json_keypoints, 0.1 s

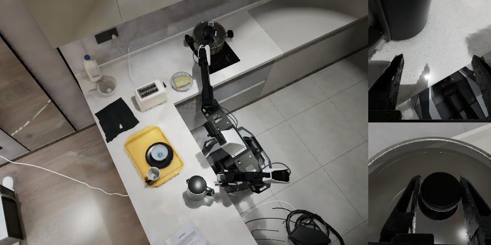R -311 -887 188, -46 -82 -34, -87 49 -1, 41. L 245 218 117, 59 -46 -66, -44 -87 21, 73. Camera 661 593 1967, -20 -40 -89, -89 45 0
{"right": {"points": [-256.3, -788.4, 228.7, -284.5, -901.9, 188.0, -337.8, -872.0, 187.5]}, "left": {"points": [173.3, 272.6, 196.5, 224.2, 176.9, 127.0, 264.9, 258.4, 107.2]}}

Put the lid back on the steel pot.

{"right": {"points": [-257.6, -789.1, 207.3, -303.5, -891.9, 164.8, -320.9, -882.1, 164.6]}, "left": {"points": [173.2, 272.5, 196.5, 224.0, 176.7, 127.1, 264.8, 258.2, 107.2]}}
